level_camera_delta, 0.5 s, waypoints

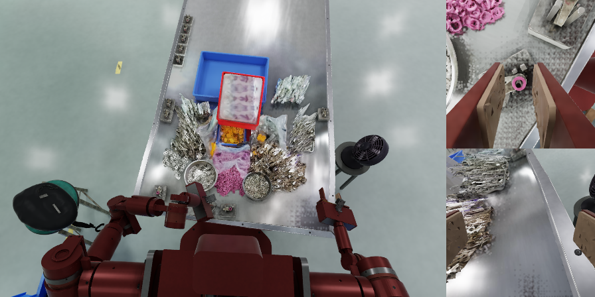R 440 1085 230, 6 41 91, 92 32 -21, 74. L -68 1088 191, 27 96 11, 36 0 -93, 17. Camera 1167, -1 93 37, 100 1 0

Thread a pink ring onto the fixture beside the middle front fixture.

R501497501 L500470501500500500557
